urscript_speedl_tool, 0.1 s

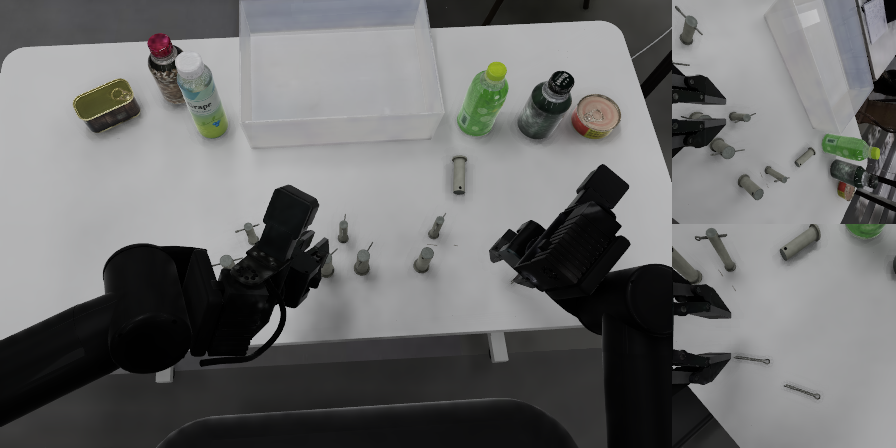R 266 783 252, -3 98 19, 74 15 -66, 38. L -31 724 262, 37 71 61, 86 -1 -51, 16. Camera 846, 0 93 38, 100 0 0

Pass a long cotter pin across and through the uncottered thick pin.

speedl(in_tool([0.078, 0.064, 0.017, -0.39, -0.25, 0.39]), a=5) # right
rq_move(162) # right
speedl(in_tool([0.000, 0.000, 0.000, 0.00, 0.00, 0.00]), a=5) # left
rq_move(214) # left
